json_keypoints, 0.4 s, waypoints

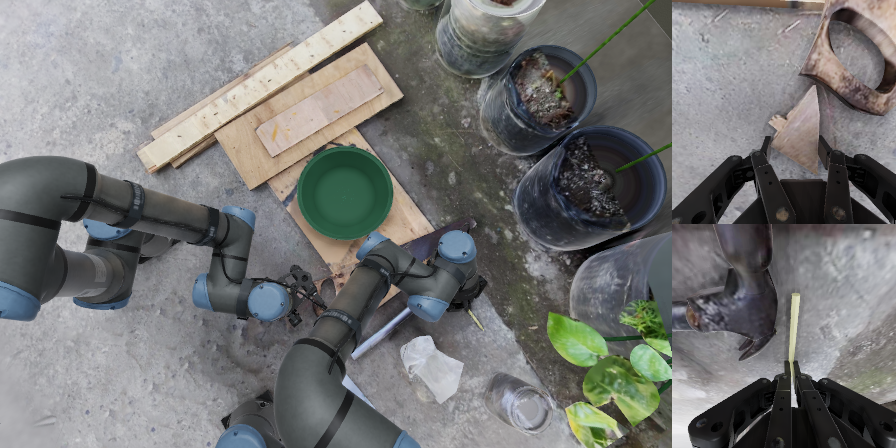R 625 -318 18, 4 -50 -87, 100 7 0, 5. L 219 -59 14, 0 1 -100, 15 -99 -1, 59. Camera 339 -129 1202, 9 15 -99, 86 -52 0
{"right": {"points": [620.1, -257.9, 121.4, 612.3, -318.8, 17.5, 637.0, -317.0, 17.5]}, "left": {"points": [218.8, -59.9, 133.9, 224.5, -98.2, 13.6, 212.5, -19.8, 14.2]}}

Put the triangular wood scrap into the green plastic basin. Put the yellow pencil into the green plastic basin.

{"right": {"points": [620.8, -257.8, 151.3, 614.7, -318.5, 47.5, 634.6, -317.2, 47.5]}, "left": {"points": [211.5, -31.9, 203.9, 214.9, -50.8, 83.9, 208.6, -12.3, 84.0]}}
